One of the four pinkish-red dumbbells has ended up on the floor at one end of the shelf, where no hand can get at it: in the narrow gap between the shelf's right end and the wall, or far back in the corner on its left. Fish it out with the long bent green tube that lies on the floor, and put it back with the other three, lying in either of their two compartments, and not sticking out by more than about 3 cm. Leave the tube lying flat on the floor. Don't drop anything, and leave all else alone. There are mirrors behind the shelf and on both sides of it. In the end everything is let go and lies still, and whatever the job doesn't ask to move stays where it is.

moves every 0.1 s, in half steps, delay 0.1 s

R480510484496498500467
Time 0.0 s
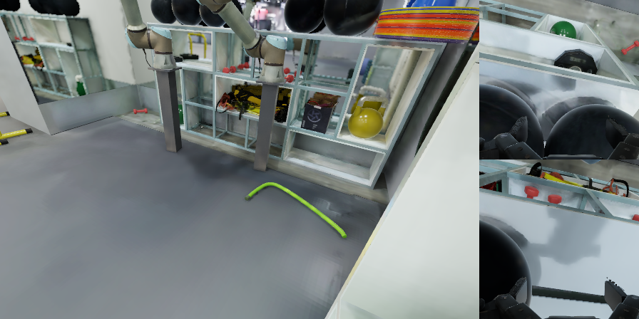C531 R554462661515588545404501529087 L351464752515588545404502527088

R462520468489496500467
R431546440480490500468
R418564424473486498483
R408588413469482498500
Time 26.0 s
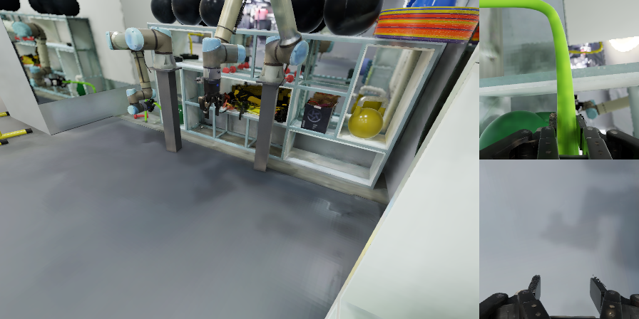C531 R475593499500600500566500575060 L316658746524509597512401506023

L544494451500496496490
L544494451500498496490
L540494452498498494490
L537494458
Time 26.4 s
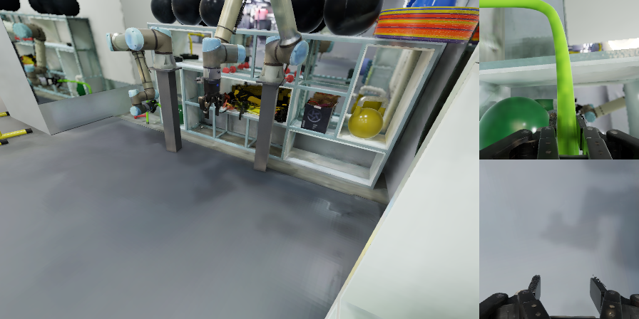C531 R475593499500600500566500575060 L323657737522508597510401506023

L524498475
L511500489
hold
hold
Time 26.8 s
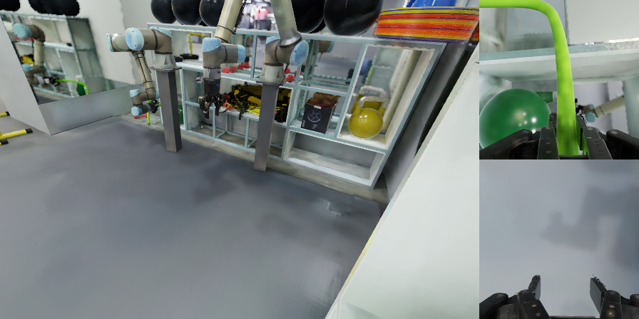C531 R475593499500600500566500575060 L327656733522509597509401507023

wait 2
L496480506
L490460513
L481432526
L472422536503500501490
L456422556508502503490
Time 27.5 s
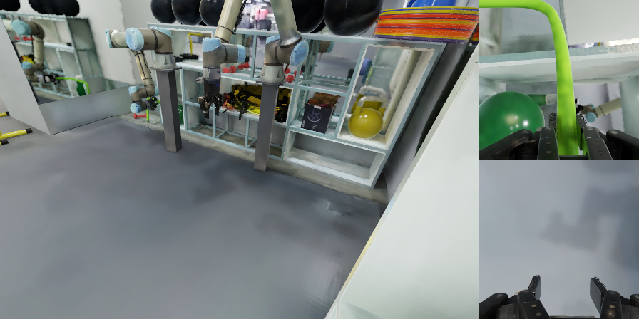C531 R475593499500600500566500575060 L324648736522509597509401507023

L445430569511504506490
L436456584511504506490
L434474589509504507490
L431500597509504505490
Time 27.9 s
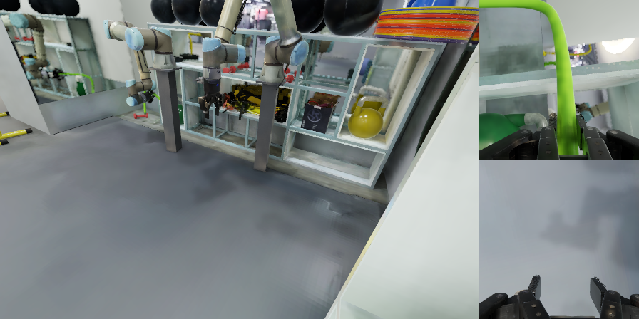C531 R475593499500600500566500575060 L313637750524503597513401500023

L428508601507504506490
L431516599506502504490
L435516593506502504490
L450514571505502502490
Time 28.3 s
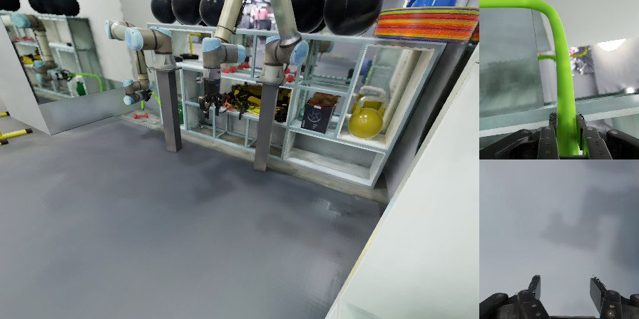C531 R475593499500600500566500575060 L300639768526500597516401496023

L462510553
L484506524
L494502511
hold
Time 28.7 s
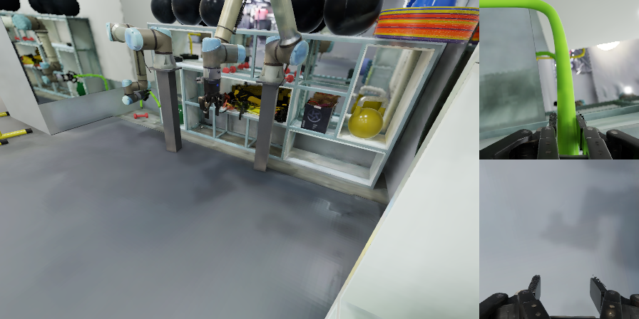C531 R475593499500600500566500575060 L295640774526499596517402494023

hold
L491522499505500496490
L479540496509502492490
L472562495511502491490
L475566493508502492490
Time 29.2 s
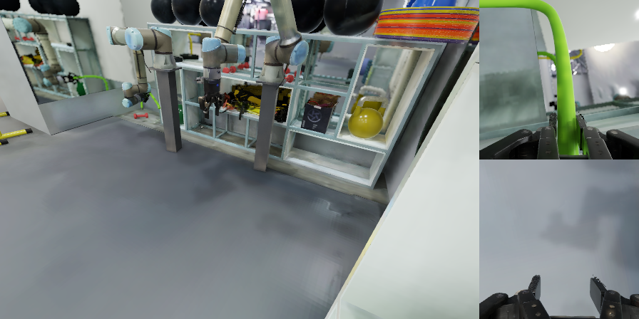C531 R475593499500600500566500575060 L293645774527495596513401491023

L488568497
L495562498
L498552501
L498546501
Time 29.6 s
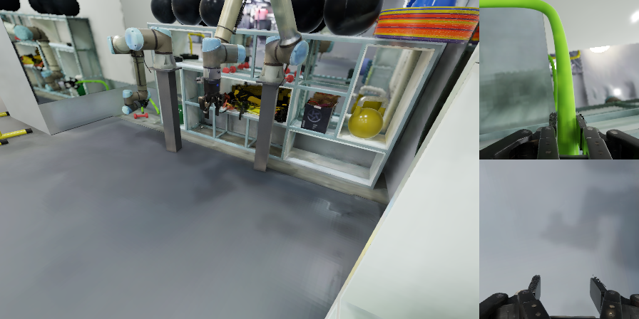C531 R475593499500600500566500575060 L291657774527492596511401488023

L499538498
L502536495
L510524483
L517518473
